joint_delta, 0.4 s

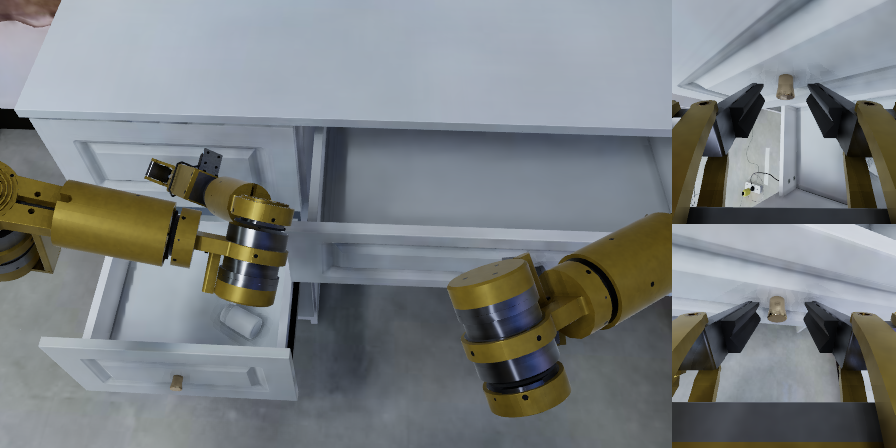R joints -1 89 8 -108 59 130 103, 407 -238 -90, 65 -23 -73, -2 -96 28, 47. L joints 0 91 18 -76 -58 108 -80, 573 258 -128, 57 49 -66, 2 -81 -59, 46. Camera 9 -16 649, 54 3 -84, 5 -100 0

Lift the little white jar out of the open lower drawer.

R500500500500500500500501 L498525428504432551404503
